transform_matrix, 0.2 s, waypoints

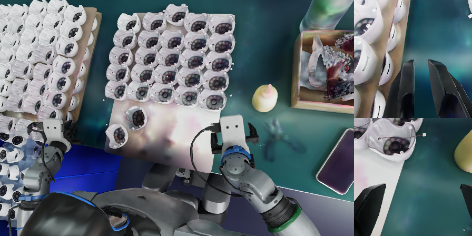R 245 -154 80, 66 18 -73, 26 -97 0, 81. L 188 352 85, 74 24 -62, 11 -97 -24, 15. Camera 168 -186 709, 12 29 -95, 17 -95 -27
right matrix: 0.701 0.259 0.664 0.245 0.188 -0.966 0.178 -0.154 0.688 0.000 -0.726 0.080; gripper: 0.081
left matrix: 0.658 0.112 0.745 0.188 -0.105 -0.966 0.238 0.352 0.746 -0.235 -0.623 0.085; gripper: 0.015

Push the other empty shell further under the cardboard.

right matrix: 0.702 0.260 0.663 0.245 0.188 -0.966 0.179 -0.154 0.687 -0.001 -0.727 0.080
left matrix: 0.647 0.080 0.758 0.168 -0.120 -0.971 0.206 0.349 0.753 -0.225 -0.619 0.090; gripper: 0.014
